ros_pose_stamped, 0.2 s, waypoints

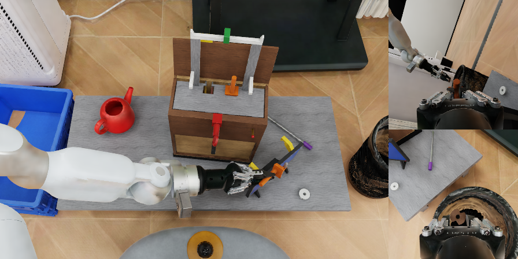R 470 -578 339, 18 30 -94, 74 -66 -7, 32. L 349 -164 397, 9 -99 -14, -35 10 -93, 11. Camera 84 27 1233, 43 0 -90, 0 -100 0
right_pose: {position: {x: 0.4705, y: -0.5785, z: 0.3385}, orientation: {x: -0.901, y: -0.396, z: -0.143, w: 0.104}}
right_gripper: {position: 0.0325}
left_pose: {position: {x: 0.3489, y: -0.1643, z: 0.3969}, orientation: {x: 0.165, y: -0.737, z: 0.650, w: 0.084}}
left_gripper: {position: 0.0109}

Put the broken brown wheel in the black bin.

right_pose: {position: {x: 0.4722, y: -0.5882, z: 0.3358}, orientation: {x: -0.908, y: -0.382, z: -0.146, w: 0.096}}
right_gripper: {position: 0.0000}
left_gripper: {position: 0.0000}
